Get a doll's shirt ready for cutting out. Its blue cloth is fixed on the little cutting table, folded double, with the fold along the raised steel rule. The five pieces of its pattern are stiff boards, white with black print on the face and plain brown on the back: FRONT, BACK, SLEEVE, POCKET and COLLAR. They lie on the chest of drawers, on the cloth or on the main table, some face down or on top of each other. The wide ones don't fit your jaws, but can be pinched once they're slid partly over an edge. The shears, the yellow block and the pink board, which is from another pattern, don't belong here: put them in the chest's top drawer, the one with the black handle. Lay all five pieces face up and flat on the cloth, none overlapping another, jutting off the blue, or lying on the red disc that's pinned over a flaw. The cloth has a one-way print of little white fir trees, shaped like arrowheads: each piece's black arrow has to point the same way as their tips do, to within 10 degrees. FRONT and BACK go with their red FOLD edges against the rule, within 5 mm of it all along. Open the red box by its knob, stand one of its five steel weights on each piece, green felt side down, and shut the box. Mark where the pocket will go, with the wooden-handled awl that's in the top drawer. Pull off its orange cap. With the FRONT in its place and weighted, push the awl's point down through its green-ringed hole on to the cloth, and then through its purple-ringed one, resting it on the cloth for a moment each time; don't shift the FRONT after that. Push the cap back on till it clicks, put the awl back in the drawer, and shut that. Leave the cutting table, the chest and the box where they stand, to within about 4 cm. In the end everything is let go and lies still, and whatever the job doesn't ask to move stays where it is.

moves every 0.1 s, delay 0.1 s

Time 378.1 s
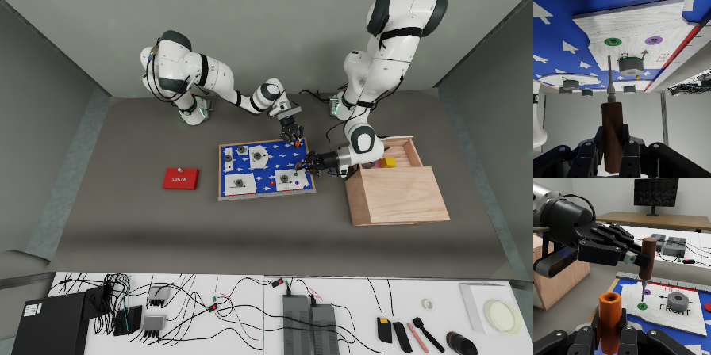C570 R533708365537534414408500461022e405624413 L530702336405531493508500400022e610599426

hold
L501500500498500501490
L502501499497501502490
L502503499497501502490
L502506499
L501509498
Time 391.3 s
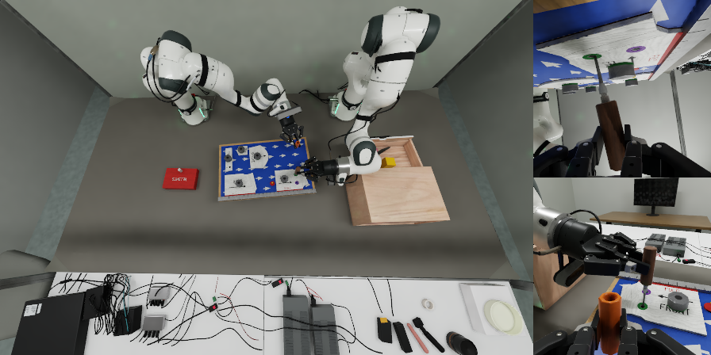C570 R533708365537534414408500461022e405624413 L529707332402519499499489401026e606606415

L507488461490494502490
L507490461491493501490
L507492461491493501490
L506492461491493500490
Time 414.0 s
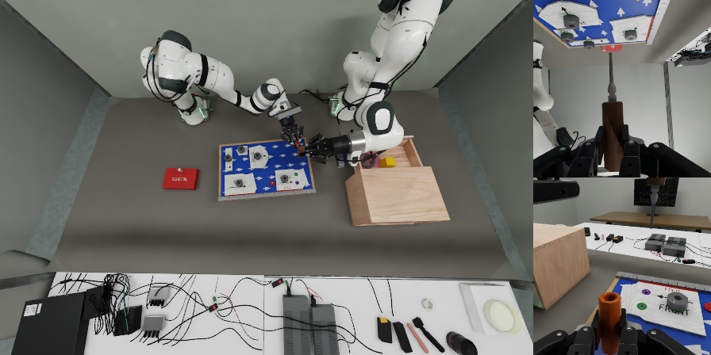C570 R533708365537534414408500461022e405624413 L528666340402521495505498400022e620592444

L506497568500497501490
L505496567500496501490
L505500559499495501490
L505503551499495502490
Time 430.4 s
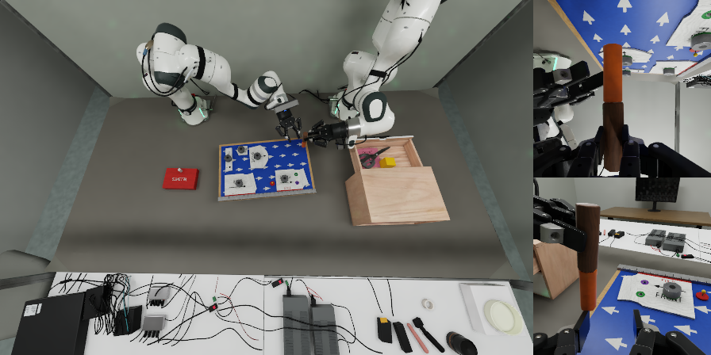C570 R527705374537539415408500460050e400617417 L541685367404529497504505400022e628591458

R398470476517504501500 L594490476477514477490
R393471472517504502500 L592497480478518477490
R394471474516504503500 L589501483479522477490
R410472479511505503500 L589504487479526478490
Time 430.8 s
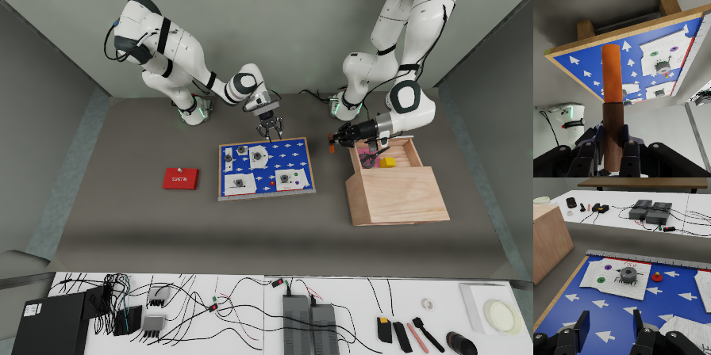C570 R501700368534559426407508464050e381601431 L570684361415553501488483402022e633592467

R427470484506505502500 L590507489480528478490
R443469488503505501500e495495583 L591510492482530478490
R454470492503503500500e487498557 L592514495485532478490
R460473493505502499500 L592516499488533478490
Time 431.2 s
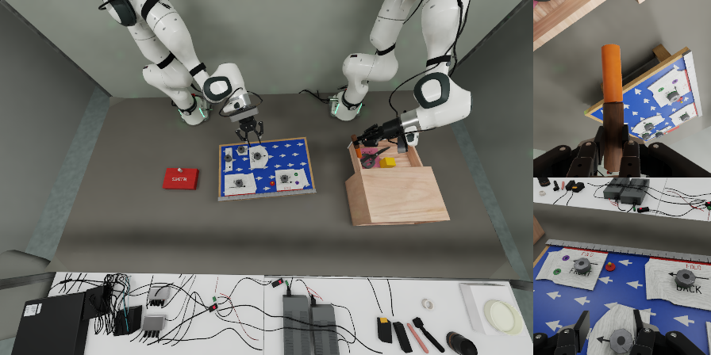C570 R477696362527569433405507470050e377594459 L598685359433574507458470414022e634592467

R462476493507501499500 L593517501490535478490
R463478493508501498500 L593518506492536479490
R463479493509501498500 L593518509494536480490
R449476490511501499500 L592518515497536481490
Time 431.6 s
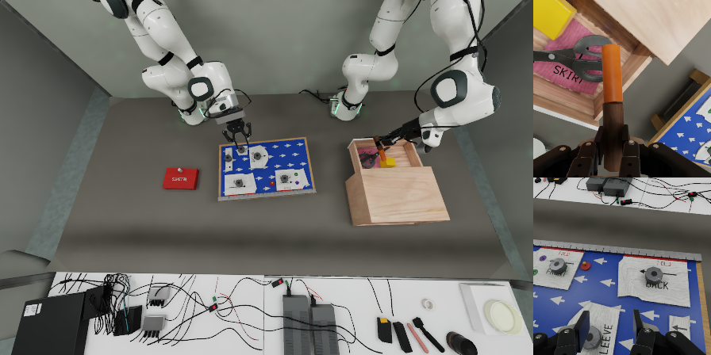C570 R463692358523575438404508474050e370594466 L627690360459590513426475437022e633591464

R434473487514502501500 L592519518499536481490
R422470485516503502500 L587522519499534482490e495499490
R418469485518504502500 L582526518498533482490
R418469486518504502500 L560536512494525486490
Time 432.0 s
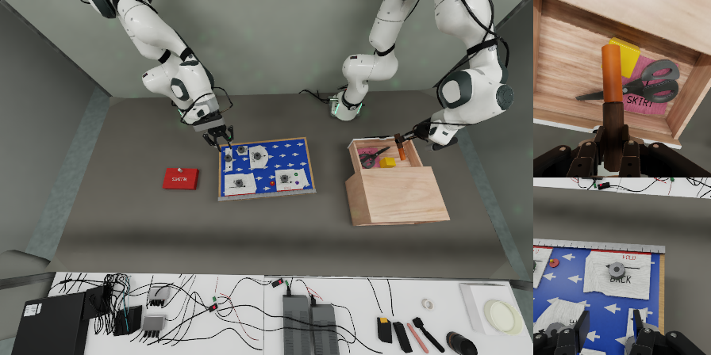C570 R440687351518584449403509480050e358593468 L655695366486597519406492467022e633591463

R420469485518504502500 L538544509491518490490
R423468482518504503500 L517547506489512495490
R425469479519504503500 L506546506489508497490
R425469476519504503500 L501541506487505498490
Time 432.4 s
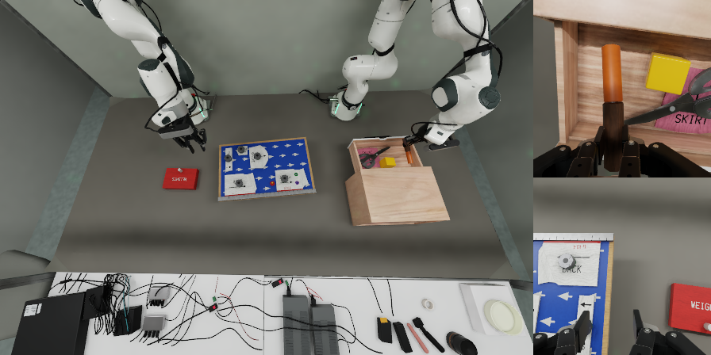C570 R412680347511593465401507488050e348595472 L668707366500600510402502482022e633591464

R423469472519504503500 L500537506486504499490
R422471468518504504500 L500532507484504499490
R423474464518505505500 L499528508483504499490
R434479463516505505500 L499524509484503499490
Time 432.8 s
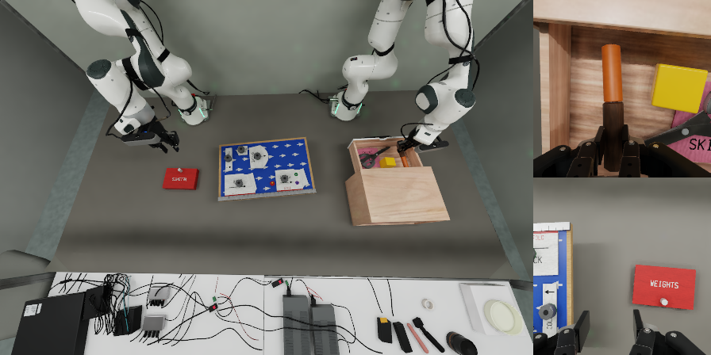C570 R385672343506598483400505494050e346594469 L669719364504600494401503484022e633591464

R444482464515504505500 L498521509485503499490
R462487469511503504500 L499517509489503500490
R476490473508501503500 L499515509494503500490
R490493479505500501500 L501512509498503500490
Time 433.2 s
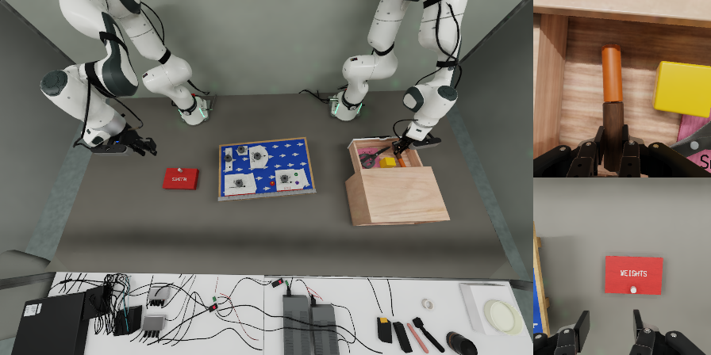C570 R367668337501600497400501500050e350593459 L668725364505598479401502484022e634592466

R498494485 L502511507
R501494488 L502509506
R502494490 L503508506
R502494490 L503507506
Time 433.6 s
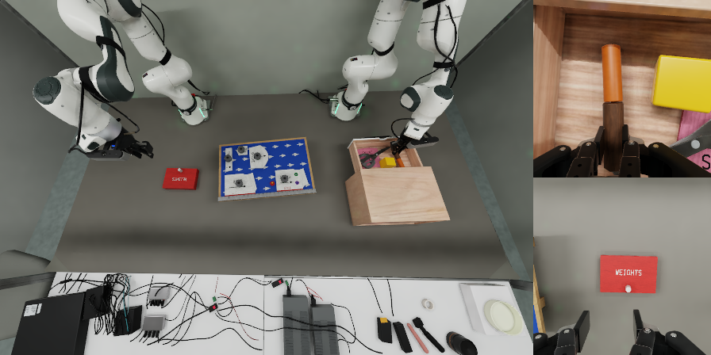C570 R365668335500600500400500500050e352593455 L668727364505597477401501484022e634592466

R502494490 L503507506
R501496491 L503507506
R500498493 L504507506
R500500495 L503507505
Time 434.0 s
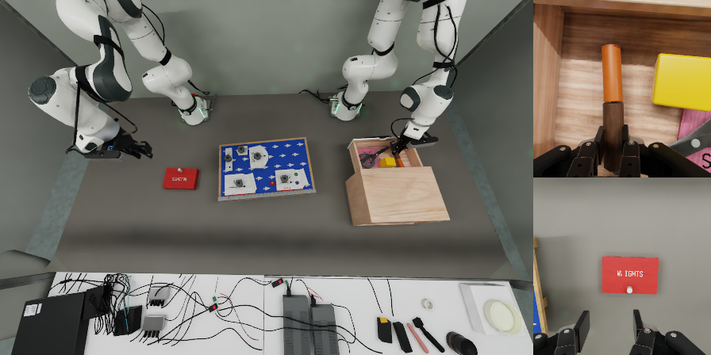C570 R365666333501600500400501499050e353593453 L668727365505597477401501485022e634592466

L503505503
L502504501
R500500502 L501502499
R500499503
